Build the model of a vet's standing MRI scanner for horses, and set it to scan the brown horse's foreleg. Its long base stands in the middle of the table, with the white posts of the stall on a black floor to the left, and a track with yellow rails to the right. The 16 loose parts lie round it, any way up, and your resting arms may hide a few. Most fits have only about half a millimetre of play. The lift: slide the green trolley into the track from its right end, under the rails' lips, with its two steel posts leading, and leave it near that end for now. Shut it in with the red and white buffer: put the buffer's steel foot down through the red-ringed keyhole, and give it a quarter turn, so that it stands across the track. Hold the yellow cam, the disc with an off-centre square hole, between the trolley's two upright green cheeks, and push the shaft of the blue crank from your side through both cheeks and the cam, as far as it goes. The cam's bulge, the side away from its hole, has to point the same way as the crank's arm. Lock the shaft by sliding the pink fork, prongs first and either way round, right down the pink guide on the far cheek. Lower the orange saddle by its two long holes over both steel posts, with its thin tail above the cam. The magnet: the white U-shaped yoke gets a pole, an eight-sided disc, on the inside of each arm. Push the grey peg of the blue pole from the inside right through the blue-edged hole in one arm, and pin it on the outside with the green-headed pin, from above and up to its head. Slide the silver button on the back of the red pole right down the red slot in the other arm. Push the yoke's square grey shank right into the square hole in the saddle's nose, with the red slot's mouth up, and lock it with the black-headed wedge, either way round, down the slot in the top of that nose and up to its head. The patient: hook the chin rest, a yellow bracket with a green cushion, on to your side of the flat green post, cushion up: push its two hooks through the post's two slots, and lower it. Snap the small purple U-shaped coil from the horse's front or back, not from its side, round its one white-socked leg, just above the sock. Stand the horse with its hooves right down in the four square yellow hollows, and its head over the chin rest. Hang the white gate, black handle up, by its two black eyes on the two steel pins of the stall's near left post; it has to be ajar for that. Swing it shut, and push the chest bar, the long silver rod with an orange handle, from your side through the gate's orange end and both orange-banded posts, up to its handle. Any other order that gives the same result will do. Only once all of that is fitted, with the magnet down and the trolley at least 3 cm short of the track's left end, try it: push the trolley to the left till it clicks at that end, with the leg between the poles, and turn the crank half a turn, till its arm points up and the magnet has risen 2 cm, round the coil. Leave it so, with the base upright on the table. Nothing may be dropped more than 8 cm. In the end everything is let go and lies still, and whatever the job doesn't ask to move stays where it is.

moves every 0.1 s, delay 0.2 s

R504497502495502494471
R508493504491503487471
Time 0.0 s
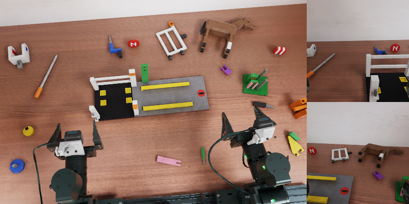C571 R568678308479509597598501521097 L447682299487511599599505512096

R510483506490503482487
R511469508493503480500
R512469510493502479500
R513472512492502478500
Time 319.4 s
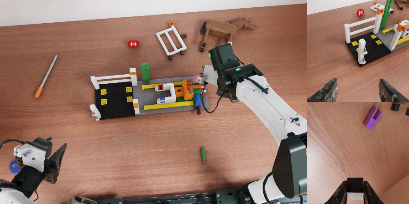C571 R568695340537584540528448581016 L439675283531545584594501465040

R461468506518515519490
R460469504517514520490
R461470503516514521490
R462472502516513521490
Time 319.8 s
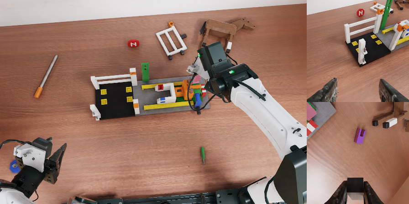C571 R558686341529582550547442567016 L439675283531545584594501465040

R462474501515513522490
R462475501515513523490
R462476502516513524490
R463476502515512524490
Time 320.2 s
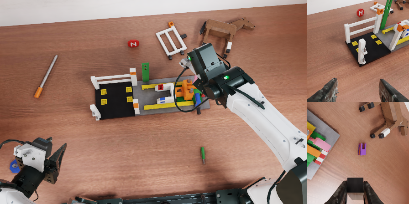C571 R549681340522580556562444555016 L439675283531545584594501465040

R465481501514512524490
R467486500513511524490
R469494499512511524490
R473504497510510522490
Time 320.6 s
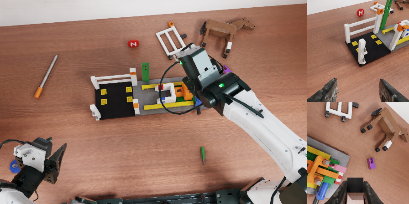C571 R539674340510574567579454539016 L439675283531545584594501465040

R476517497509509521490
R480524497509509521490
R486531495509508520490
R491533493509508520490
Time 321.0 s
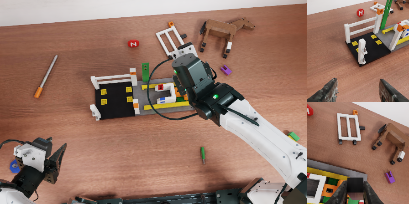C571 R530674341499565576592471527016 L439675283531545584594501465040

R496534489508507519490
R498531486507507518490
R499522488505505513490
R499518491502504507490
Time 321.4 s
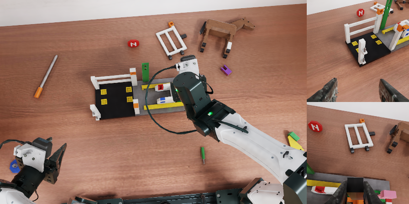C571 R527684340490554584598490518016 L439675283531545584594501465040

R499515495501503504490
R498516496
R498516496
R498519497
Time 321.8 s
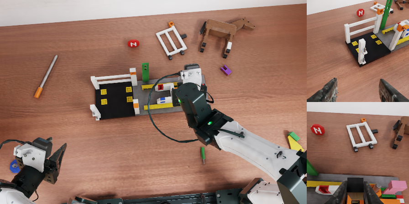C571 R528688338487550586599499515016 L439675283531545584594501465040

R498521497
R498523496
R499523496498501498490
R499523496
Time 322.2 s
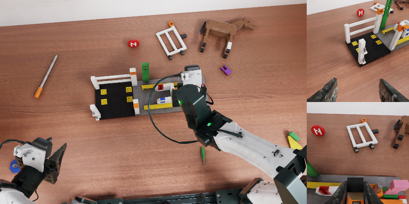C571 R527690339487549586599500515016 L439675283531545584594501465040

R498520496
R499517496498501498490
R498514496
R498513496
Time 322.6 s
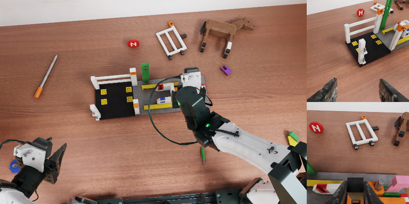C571 R528693338487549586599500514016 L439675283531545584594501465040

R498513496
R498513496
R499511497
R500506499
hold
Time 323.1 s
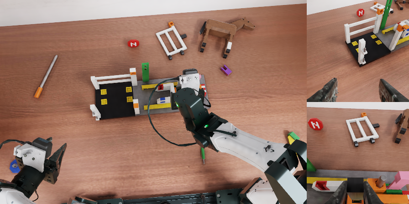C571 R527695338488550586599499514016 L439675283531545584594501465040

hold
hold
hold
R500502499
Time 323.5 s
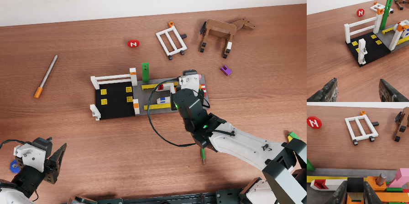C571 R527696338489550586599499513016 L439675283531545584594501465040

R500503499
R500504500
R500504500
R499506500
R499507499
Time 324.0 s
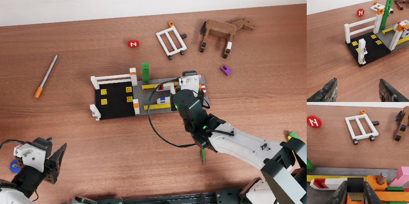C571 R527697337489550586599499514016 L439675283531545584594501465040

R500509499499499499490
R501508499
R501507498
R501505499
